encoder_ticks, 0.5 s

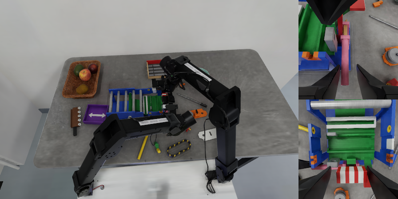R joints 26 115 108 -73 -15 -59, 363 -82 143, 0 24 -97, 100 -5 -1, 62. L joints -69 124 93 -38 -39 -60, 283 -100 76, 68 -2 -73, -3 -100 0, 27. Camera -134 23 865, 57 -4 -82, -8 -100 -1
2343,3361,3275,1213,1881,1372,62,1268,3454,3108,1614,1607,1371,27

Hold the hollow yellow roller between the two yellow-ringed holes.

2342,3358,3270,1225,1885,1371,62,1267,3457,3110,1591,1610,1367,27
